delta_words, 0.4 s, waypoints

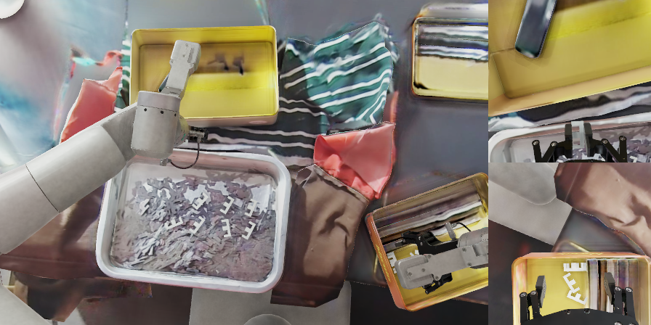R 303 898 4, -38 91 -14, -34 0 94, 69. L -113 901 248, 4 97 23, 99 0 -16, 13. Camera 1000, 0 98 21, 100 0 0

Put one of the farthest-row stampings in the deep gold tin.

R right 0 tipaway 0 open 1 L right 14 up 8 away 59 tipaway 1 cw 2 close 1
